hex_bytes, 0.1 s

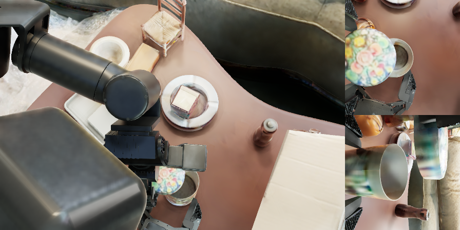R 17 1081 188, 38 34 86, 92 0 -40, 81. L -38 968 201, 12 99 0, -7 0 -100, 82. Camera 1135, 0 94 34, 100 0 0

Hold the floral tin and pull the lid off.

8008008008008008003607A07F27F78027EF7E834D
